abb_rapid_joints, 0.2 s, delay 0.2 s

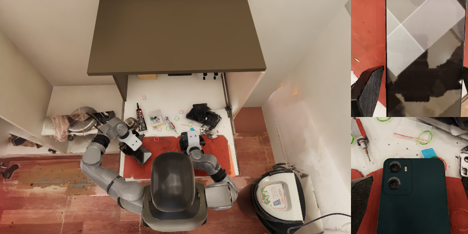R joints -16 -24 22 -37 67 55 -64, 283 -86 46, 79 6 -61, 9 -100 2, 82. L joints -80 70 -89 21 -22 -34 -79, 237 176 53, -28 -28 -92, -73 68 2, 73. Camera -47 6 990, 42 -2 -90, -4 -100 1
T_ROB_R: MoveAbsJ [-15.9,-24.5,22.0,-37.0,67.0,54.7,-63.6], vmax, fine, tool0;
T_ROB_R: g_MoveTo 81.8;
T_ROB_L: MoveAbsJ [-80.0,69.7,-88.6,20.6,-21.9,-33.5,-78.9], vmax, fine, tool0;
T_ROB_L: g_MoveTo 72.8;

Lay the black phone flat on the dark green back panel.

T_ROB_R: MoveAbsJ [-16.0,-24.4,21.9,-37.0,67.1,54.7,-63.6], vmax, fine, tool0;
T_ROB_R: g_MoveTo 82.2;
T_ROB_L: MoveAbsJ [-80.6,70.0,-88.3,20.5,-22.6,-33.8,-79.7], vmax, fine, tool0;
T_ROB_L: g_MoveTo 59.8;
